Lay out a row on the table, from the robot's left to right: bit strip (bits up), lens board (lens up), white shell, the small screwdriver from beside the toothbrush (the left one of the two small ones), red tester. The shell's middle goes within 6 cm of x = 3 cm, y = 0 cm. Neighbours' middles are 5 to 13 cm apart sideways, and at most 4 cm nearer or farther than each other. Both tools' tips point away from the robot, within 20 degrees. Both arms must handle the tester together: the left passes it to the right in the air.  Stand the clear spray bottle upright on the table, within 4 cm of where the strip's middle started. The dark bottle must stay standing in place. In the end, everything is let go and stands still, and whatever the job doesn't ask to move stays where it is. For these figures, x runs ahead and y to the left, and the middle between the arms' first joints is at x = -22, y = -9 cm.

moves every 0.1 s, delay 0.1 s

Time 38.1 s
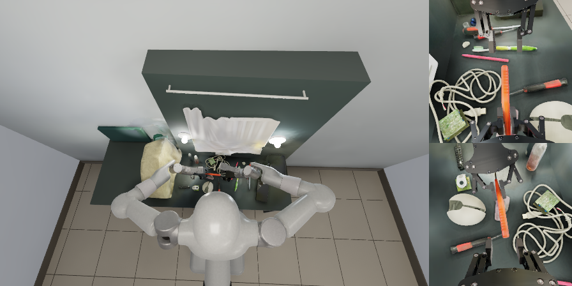C566 R507799325437577513521500598035e614716281 L487808328582558500492511401010e386737276

L508498501501509500491
L508498502501508501491
L506498502501507500491
L503498502501503500491
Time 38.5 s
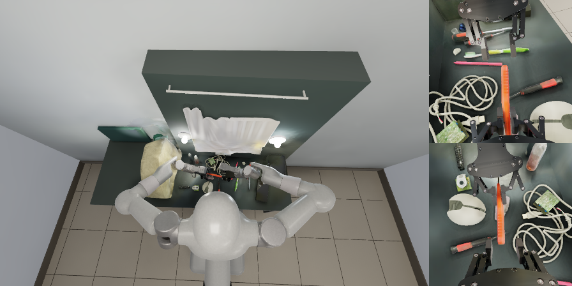C566 R507799325437577513521500598035e614716281 L490808328581558490480512403010e388738279

L501500502
hold
hold
hold
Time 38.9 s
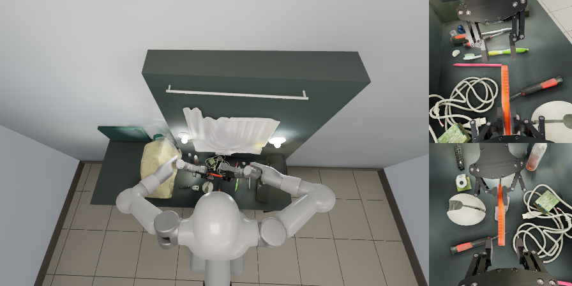C566 R507799325437577513521500598035e614717282 L490808328581558491480512403010e389738280

R494507501500502500500
R489513501
R486515498499502501500
R488512499499502501500
R493508498
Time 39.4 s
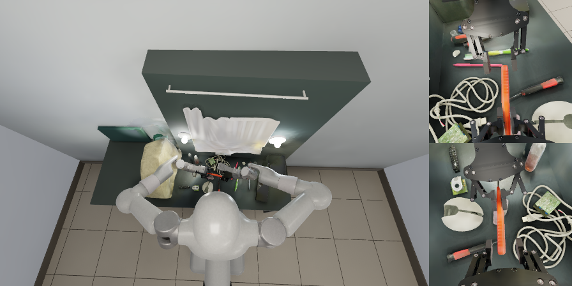C566 R504803326438576516525500597035e612719284 L490808329581558491480512403010e389738280

R494506499
R494506501
R494507500
R494506500
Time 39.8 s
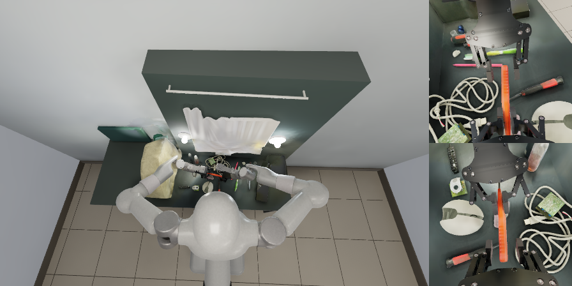C566 R502805326437576516525500597035e610721286 L490808329581558491480512403010e389738280

R495506500
R495506500
R495505500
R497503499
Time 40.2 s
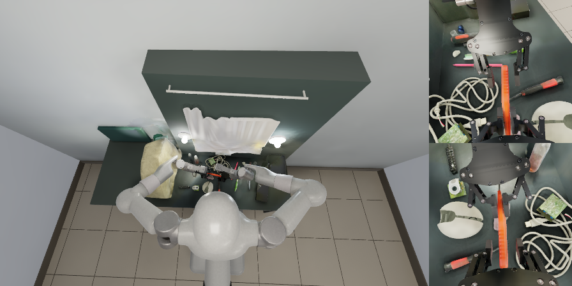C566 R500807326438576516525500597035e609722287 L490808329581558491480512403010e389738280

R498502499
hold
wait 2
R499500500500501500466
R500500500500501500466
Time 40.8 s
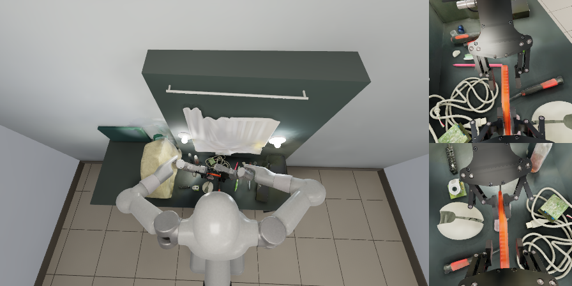C566 R500808326438576516525500597023e608722287 L490808329581558491480512403010e389738280

R500500499500500500478
R500500499500500500490
R500500500500500500490
R500500500500500500490
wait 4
L500499500500500500540
R500499500 L500499500500500500540
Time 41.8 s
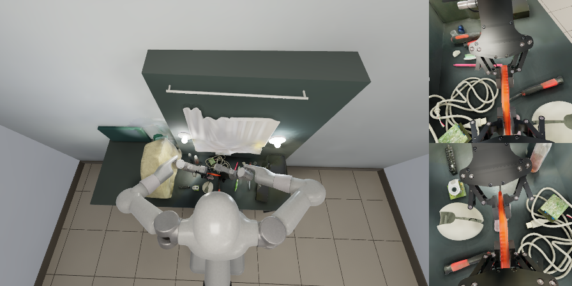C566 R500808326437576516525500597011e609722287 L490808328581558491480512403016e389738280

R511500496 L493495501500500500534
R523501493500502500490 L487491503500500500514
R525504490499510500490 L483488504
R519506487499516501490 L483488503
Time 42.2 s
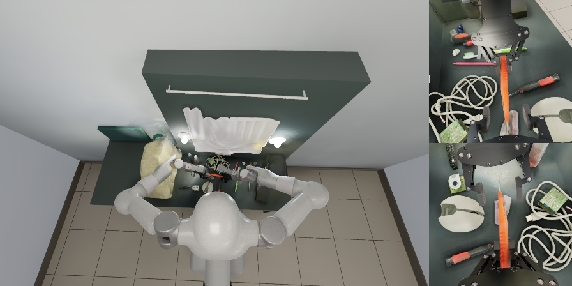C566 R506808325438576520531500595011e612722282 L486805329580559490479512403050e387736278

R512509483498518502490 L480492498500498504500
R509509483497519502490 L479496494500497508500
R506508483497519502490 L479499491500496510500
R505508484498518502490e504518484 L481501490500496509500
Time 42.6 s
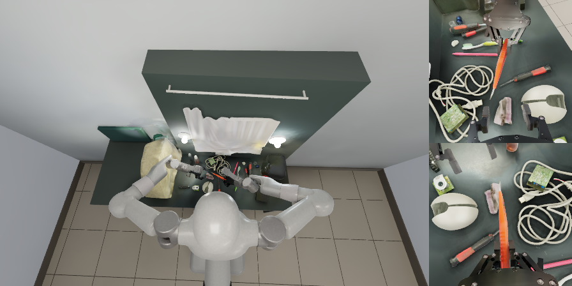C566 R510811320444575535555502583011e616726275 L478804326575566493482510402050e383731274

R505509483498518502490e503520485 L482501489499496509500
R506510481497519502490 L482502490499496510500
R506510481497518502490 L482502490500497510500
R505509483497518502490 L482502489500497509500
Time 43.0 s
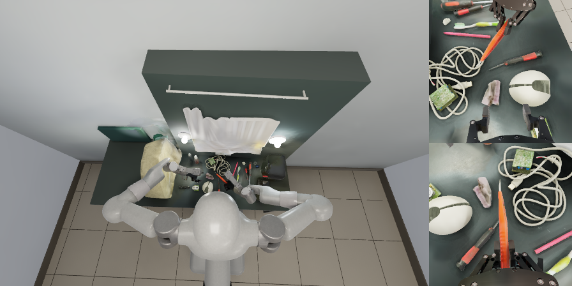C566 R514813315454575548576504565011e617733271 L470805322565576495486506401050e379727269

R504509482497518502490 L481502489500496509500
R502509482498518503490 L481502489500496510500
R502509482498518503490 L482501489499496510500
R503510481497518502490 L482501489499496509500
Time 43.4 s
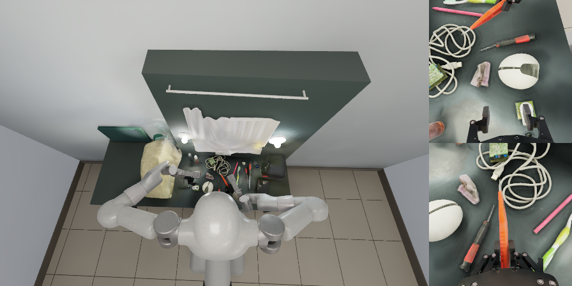C566 R517816310467574558590508542011e615741269 L463806317554584498491503400050e377723264

R503509481497517502490e489529490 L482502489500496509500
R502509482498517502490e488530487 L482503489500496510500
R503513480497518503490 L482502489499497509500
R502516482497518503490 L483501489499497509500
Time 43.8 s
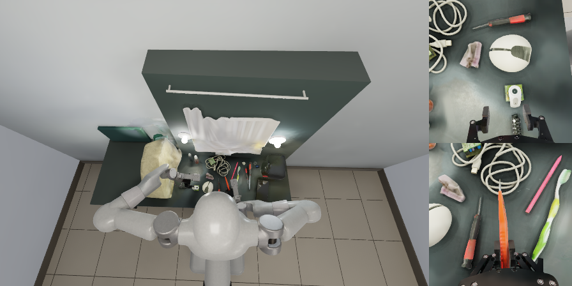C566 R519819305481575564598511517011e610750266 L455807313542591499495501400050e375721260

R501511488498511501490 L489501494500498506500
R498511493498504501490e494514487 L494500496500499503500
R499512498e498510485 L494501496500499503500
R501514496499502500490 L494501496500499503500
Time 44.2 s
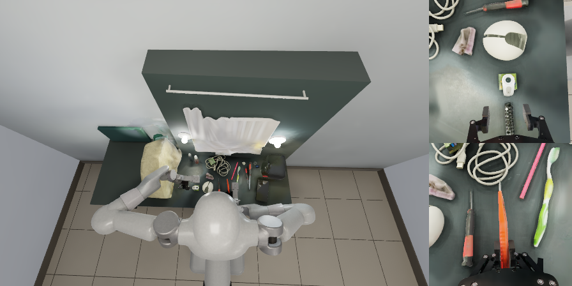C566 R519824302486576564599513507011e607757263 L451807310536593500498501400050e375720259

R502512496 L495500497500499502500
R500508498 L496500498500499502500
R500508498500501500490e498507489 L497500498
R499507498e497508487 L497501498500499502500
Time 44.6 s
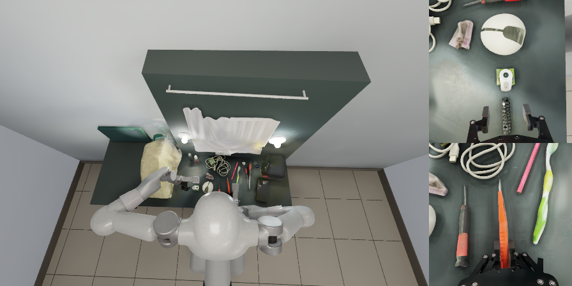C566 R520827302487575565599512505011e606759260 L450807309533594500499501400050e375719258

R500509496499502500490 L496501498
R500508497 L497500498500499502500
R500504499 L498500499
hold
